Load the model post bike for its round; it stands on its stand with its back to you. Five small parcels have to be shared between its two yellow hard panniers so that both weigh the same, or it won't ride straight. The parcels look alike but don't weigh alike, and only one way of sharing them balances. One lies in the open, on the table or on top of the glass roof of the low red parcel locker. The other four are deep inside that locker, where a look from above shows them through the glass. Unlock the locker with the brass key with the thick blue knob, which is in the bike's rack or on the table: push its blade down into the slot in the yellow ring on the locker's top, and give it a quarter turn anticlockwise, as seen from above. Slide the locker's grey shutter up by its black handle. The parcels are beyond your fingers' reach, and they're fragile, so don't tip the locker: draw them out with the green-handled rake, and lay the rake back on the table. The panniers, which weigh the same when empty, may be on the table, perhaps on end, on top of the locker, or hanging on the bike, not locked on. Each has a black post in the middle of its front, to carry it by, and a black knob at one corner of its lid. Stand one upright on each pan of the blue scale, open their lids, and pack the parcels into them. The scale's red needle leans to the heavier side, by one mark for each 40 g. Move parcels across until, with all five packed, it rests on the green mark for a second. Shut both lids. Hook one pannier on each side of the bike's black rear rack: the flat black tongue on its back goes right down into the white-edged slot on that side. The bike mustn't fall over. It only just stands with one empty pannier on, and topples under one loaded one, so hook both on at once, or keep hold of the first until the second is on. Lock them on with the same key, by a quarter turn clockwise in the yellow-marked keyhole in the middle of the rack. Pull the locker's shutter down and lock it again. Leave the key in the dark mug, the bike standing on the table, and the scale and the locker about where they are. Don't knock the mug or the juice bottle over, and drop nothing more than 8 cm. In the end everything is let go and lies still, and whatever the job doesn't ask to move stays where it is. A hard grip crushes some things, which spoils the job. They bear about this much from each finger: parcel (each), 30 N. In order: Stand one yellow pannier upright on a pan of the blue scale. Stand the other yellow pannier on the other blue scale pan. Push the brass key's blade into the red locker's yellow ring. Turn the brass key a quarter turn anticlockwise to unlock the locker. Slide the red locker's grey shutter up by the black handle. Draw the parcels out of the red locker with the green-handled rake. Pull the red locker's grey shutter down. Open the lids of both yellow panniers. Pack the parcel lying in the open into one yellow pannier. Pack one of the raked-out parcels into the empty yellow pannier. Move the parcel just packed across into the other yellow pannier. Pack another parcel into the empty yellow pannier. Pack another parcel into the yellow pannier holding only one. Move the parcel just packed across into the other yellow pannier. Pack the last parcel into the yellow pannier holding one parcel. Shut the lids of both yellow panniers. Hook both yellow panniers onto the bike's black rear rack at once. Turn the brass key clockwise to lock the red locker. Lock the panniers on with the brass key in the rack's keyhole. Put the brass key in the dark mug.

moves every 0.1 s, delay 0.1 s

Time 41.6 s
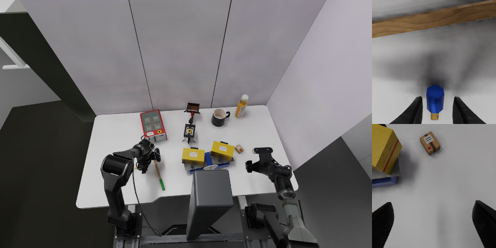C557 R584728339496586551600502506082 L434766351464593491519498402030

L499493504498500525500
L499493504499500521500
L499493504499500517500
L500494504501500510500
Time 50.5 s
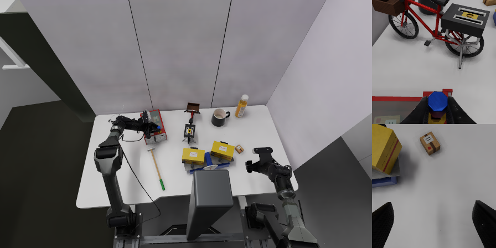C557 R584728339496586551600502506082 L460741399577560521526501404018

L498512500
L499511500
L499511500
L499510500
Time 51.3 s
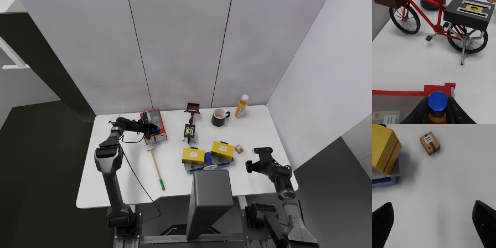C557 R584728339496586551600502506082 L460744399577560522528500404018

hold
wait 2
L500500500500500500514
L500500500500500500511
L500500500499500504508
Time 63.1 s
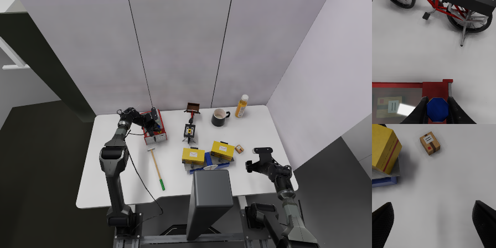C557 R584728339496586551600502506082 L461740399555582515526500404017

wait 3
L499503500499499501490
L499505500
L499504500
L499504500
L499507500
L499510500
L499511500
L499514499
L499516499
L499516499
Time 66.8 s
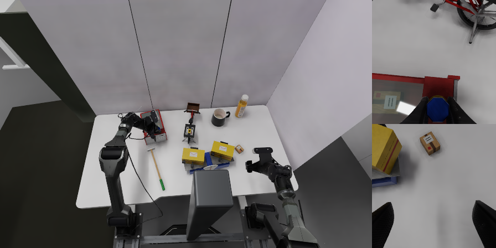C557 R584728339496586551600502506082 L460746399553582523539500408017

L500501501499481500490
L500501501499480500490
L500501501499480500490
L500501501500480500490
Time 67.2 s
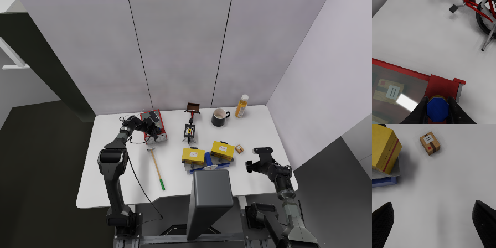C557 R584728339496586551600502506082 L460746399547582533558500419017

L500501501500481500490
L500501501500481501490
L500501501500481501490
L500501501500481501490
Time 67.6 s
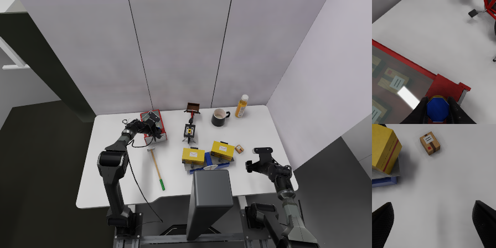C557 R584728339496586551600502506082 L460746400539582542574500433017

L500501501500481500490
L500501501500483500490
L500501501500485500490
L500501501501491500490
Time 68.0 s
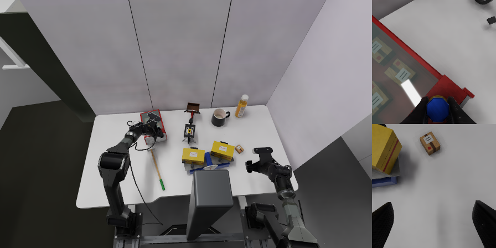C557 R584728339496586551600502506082 L460746400530583548585500448017

L500501501501495500490
hold
hold
hold
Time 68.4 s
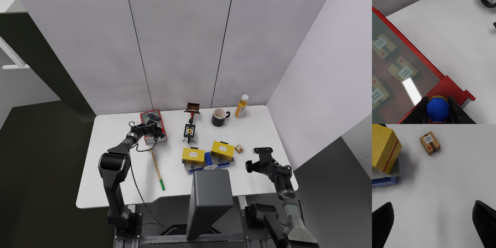C557 R584728339496586551600502506082 L460746400528582549587500451017

L500500501500494501490
L500500501500489501490
L500500501500483500490
L500500501501480500490
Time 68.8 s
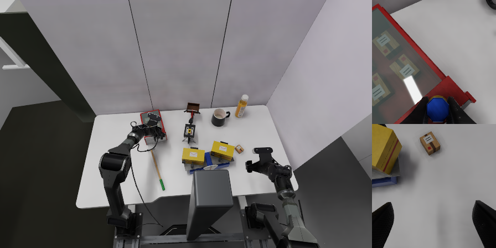C557 R584728339496586551600502506082 L459746400523583551591500460017

L499500501501478500490
L499500501500477499490
L499500501500477499490
L498500501500476499490
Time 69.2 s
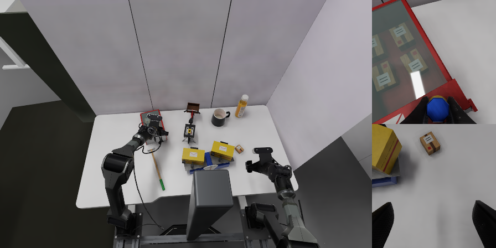C557 R584728339496586551600502506082 L459746400509583556599500483017

L498500501500476500490
L498500501499476500490
L497500501499476500490
L497500501499476501490
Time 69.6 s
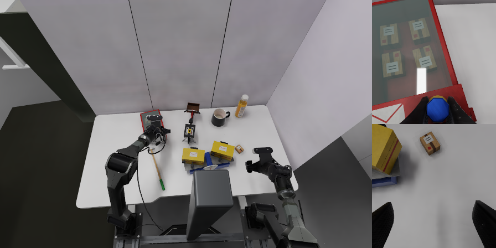C557 R584728339496586551600502506082 L459746400495582556600500508017

L498500500500479501490
L497500500500482501490
L497500501500485501490
L498500501500486501490
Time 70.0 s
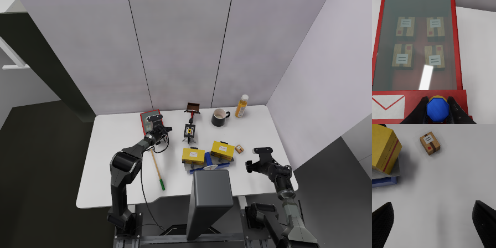C557 R584728339496586551600502506082 L459746400484582554596500527017

L498499501500486500490
L498499501500487500490
L498500501500489501490
L499499501500491501490
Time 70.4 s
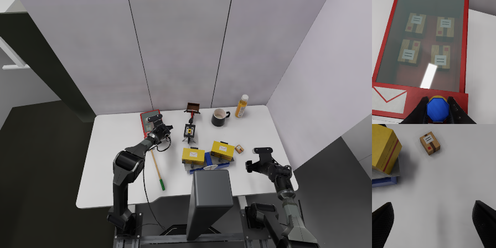C557 R584728339496586551600502506082 L459746400478583552592500539017

L499499501500492501490
L500500500500500500490
L500500500500500500490
hold
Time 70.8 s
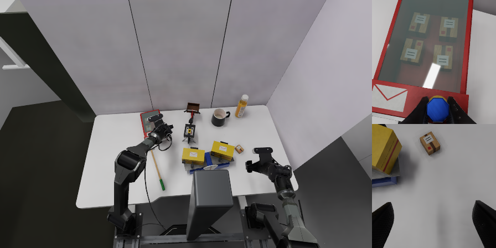C557 R584728339496586551600502506082 L459746400476583551592502540017

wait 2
L499501499500501500490
L499501500500504500490
L499501500500504500514
L500501499500503500513
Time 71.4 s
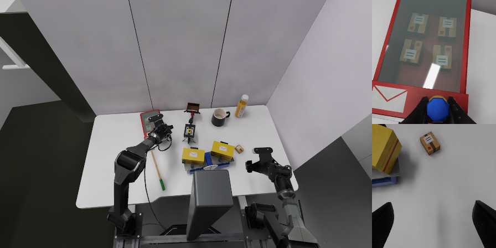C557 R584728339496586551600502506082 L459747400477583552592502538018

L500501499500502500510
L501496502
L501496502
L500496502
L501485500
L502473498
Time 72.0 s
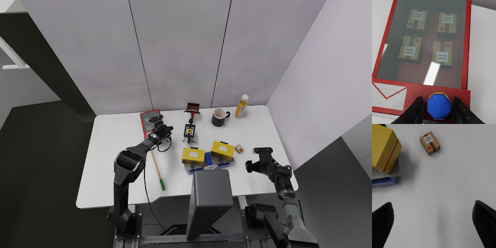C557 R584728339496586551600502506082 L459748399478583551593503537028

L500465490
L497458484501501500500
L493470473
L491486464501502500500
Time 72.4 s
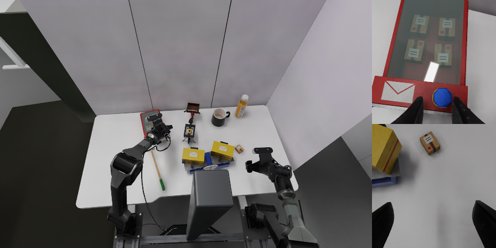C557 R584728339496586551600502506082 L458739395479583551594502535028

L489498461
L491505471503502499500
L495507482504504498500
L497507490504504498500
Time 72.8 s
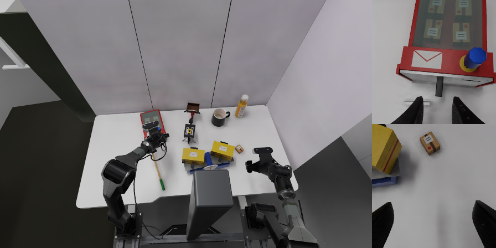C557 R584728339496586551600502506082 L454743382479584550594504534028

L499505494504504498500
L498502497504502499500
L500498503504501499500
L501496508504501499500
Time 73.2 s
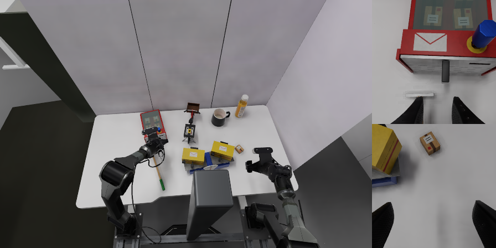C557 R584728339496586551600502506082 L453748379482584551595503530028

L502495511504501499500
L502497512503501499500
L502499512
L502499513
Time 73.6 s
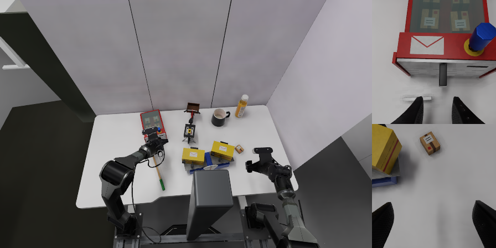C557 R584728339496586551600502506082 L454749380483584552596502529028

L502496512
L502493510
L502492508
L502492508
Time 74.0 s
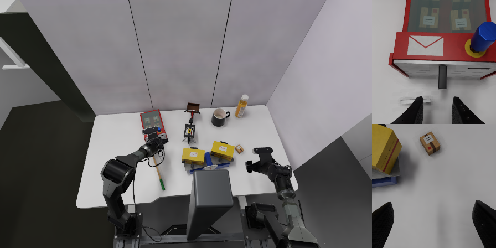C557 R584728339496586551600502506082 L454750381483584552596501529028

L502492508
L502492508
L501494506
L500497503
L499499501
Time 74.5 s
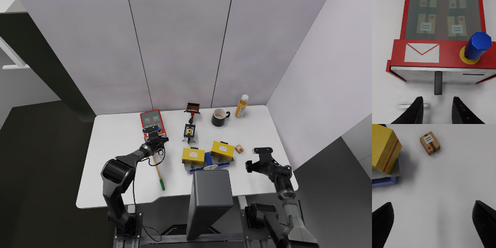C557 R584728339496586551600502506082 L454748383484582554596501528028

hold
hold
L498507506
L496515512
L496520515
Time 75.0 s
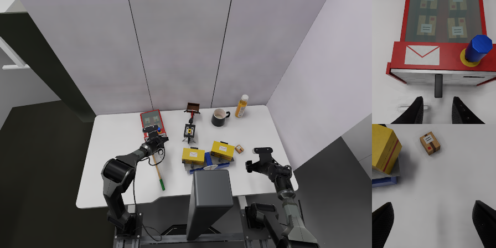C557 R584728339496586551600502506082 L453750385483582554596501529028

L497520515
L500513510
L501505506
L502501502
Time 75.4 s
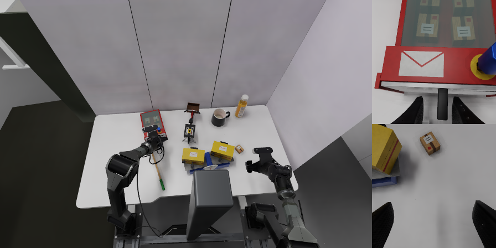C557 R584728339496586551600502506082 L452755388482583554596502529028

L502499501
L502500500
hold
L502500500500501500472
L501500500500501500472
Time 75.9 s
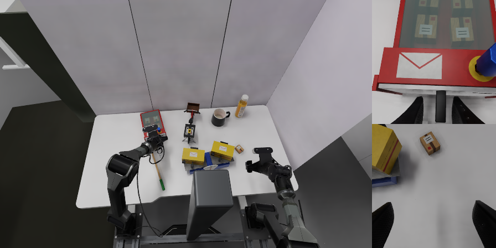C557 R584728339496586551600502506082 L452755389483582554596501529015

L501500500500501500485
L499500500500500500492
L498500499500500500492
L499500499500500500492
L499492499
L499483499
L499475499
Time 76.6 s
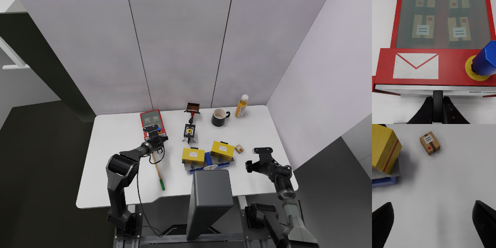C557 R584728339496586551600502506082 L453754389484583554596501527009

L500467500
L500463500
L500462500
L500464500
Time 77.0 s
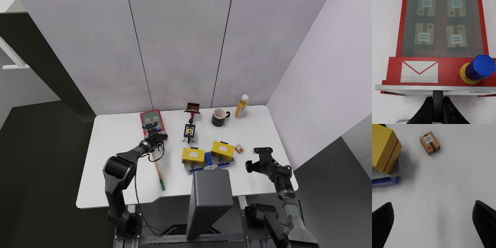C557 R584728339496586551600502506082 L453747389484583554596501527009

L500466500
L500474500
L500481500
L500486500
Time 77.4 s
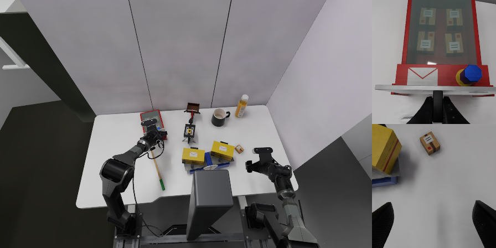C557 R584728339496586551600502506082 L453741389484583553596501527009

L500488500
L500490500
L499493500
L499495500
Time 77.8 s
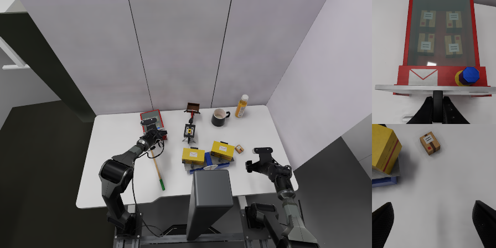C557 R584728339496586551600502506082 L453739389484583553596501527009

L499496500
L499497500501499500516
L499497500501499500516
L499497500501499500513
L501506500
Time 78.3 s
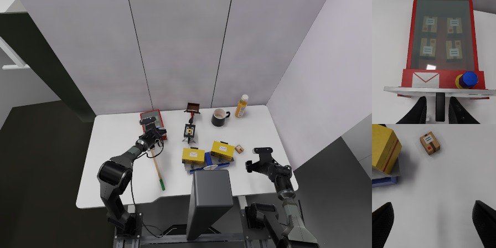C557 R584728339496586551600502506082 L452735389483581555596500529023

L502511499
L502510499
L502510499
L503503496
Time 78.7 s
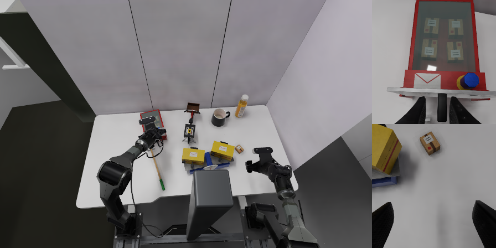C557 R584728339496586551600502506082 L452736389483582555596500529023

L504495492
L504489489
L504485486
L502488488
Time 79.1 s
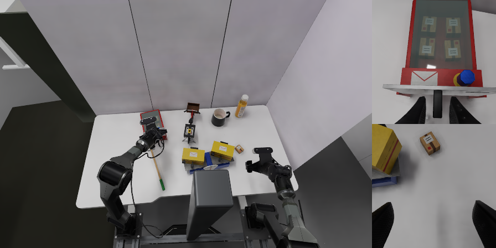C557 R584728339496586551600502506082 L453734388484582555596500529023

L500494491
L499498494
L500499495
L500498495
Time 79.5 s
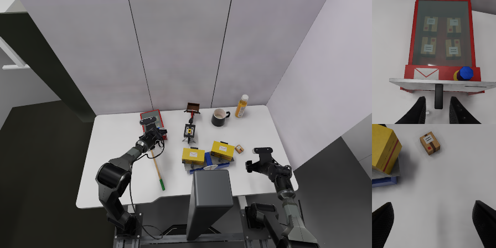C557 R584728339496586551600502506082 L453733386483582555596500529023

L500498495
L500499496
L500499498
hold
hold
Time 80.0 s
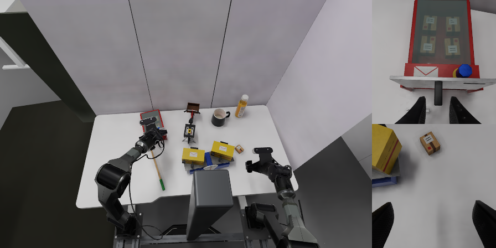C557 R584728339496586551600502506082 L453733386484582555596500528023

hold
hold
L502506486498500499500
L505512472496499499500
L505512474496499499500
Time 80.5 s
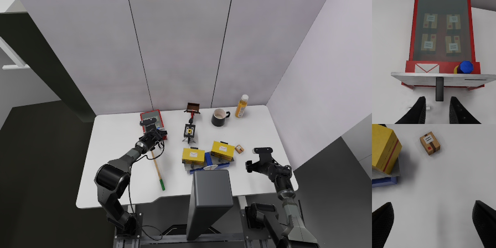C557 R584728339496586551600502506082 L454734382484583553596501527023

L506513472496498498500
L506514468496497498500
L507516462495497498500
L505512472496497498500
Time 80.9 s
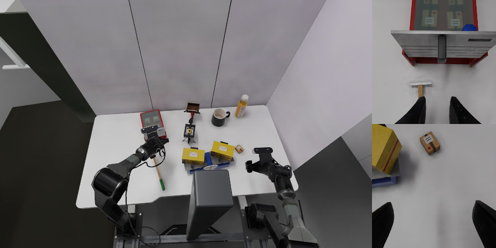C557 R584728339496586551600502506082 L457738371485586549596501528023

L504512472496497498500
L505513468496497498500
L507516461495497498500
L505513471496497498500
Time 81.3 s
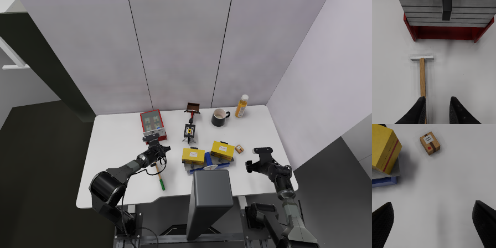C557 R584728339496586551600502506082 L459742360485588544596501529023

L504513471496497498505
L505514468496497498505
L507516462495497498500
L505512471496497498500
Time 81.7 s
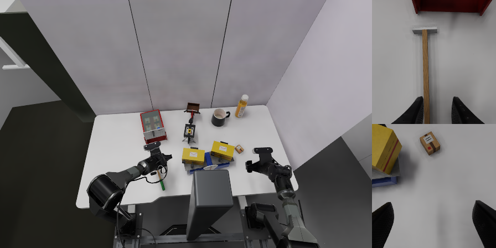C557 R584728339496586551600502506082 L461747350486591540595501530028

L505512471496497498500
L505514468496497498500
L506517461495497498500
L505513471496497498500
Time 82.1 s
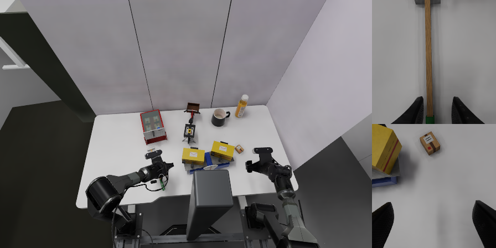C557 R584728339496586551600502506082 L463751339487593535595502532028

L506512473496497498500
L507511474497497498500
L506512473497497498500
L505511476497497498500
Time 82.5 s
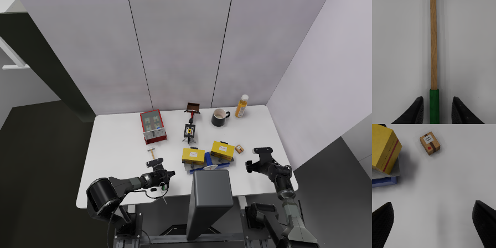C557 R584728339496586551600502506082 L465754330487594531594502533028

L505509481497497498500
L504506489498498498500
L504505491499498498500
L504506491
